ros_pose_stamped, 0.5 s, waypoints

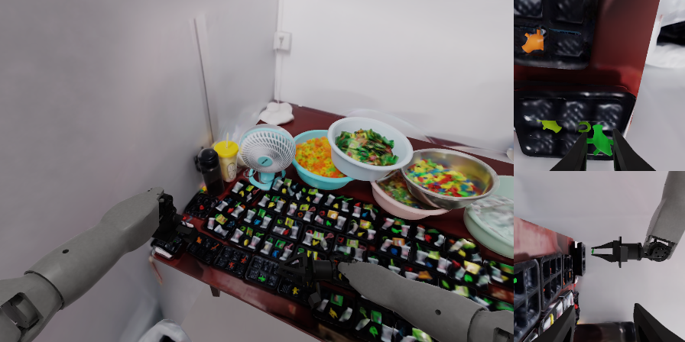R 507 -25 116, 4 100 0, 0 0 100, 46. L 620 350 88, 1 6 -100, -94 33 1, 20. Base. Camera 157 58 873, 72 0 -70, 0 -100 1
right_pose: {position: {x: 0.5069, y: -0.0247, z: 0.1155}, orientation: {x: 0.014, y: 0.708, z: 0.706, w: 0.013}}
right_gripper: {position: 0.0458}
left_pose: {position: {x: 0.6200, y: 0.3504, z: 0.0875}, orientation: {x: -0.577, y: 0.816, z: 0.019, w: 0.022}}
left_gripper: {position: 0.0200}
base: {forward: 0.0000, left: 0.0000, turn_left: 0.000}

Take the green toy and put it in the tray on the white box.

right_pose: {position: {x: 0.5031, y: -0.0226, z: 0.1134}, orientation: {x: 0.011, y: 0.710, z: 0.704, w: 0.007}}
right_gripper: {position: 0.0459}
left_pose: {position: {x: 0.6234, y: 0.3549, z: 0.0730}, orientation: {x: -0.574, y: 0.818, z: 0.028, w: 0.037}}
left_gripper: {position: 0.0138}
